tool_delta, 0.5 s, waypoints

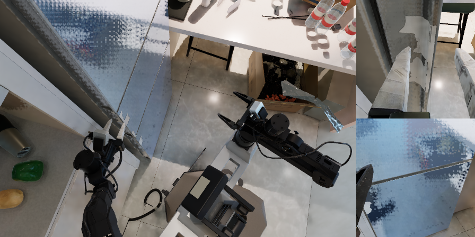R 184 794 309, -81 3 59, 59 1 81, 101. L -219 797 232, 21 21 95, 98 0 -22, 46. Camera 808, 0 95 31, 100 0 0

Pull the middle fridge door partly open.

L506504529499500500495
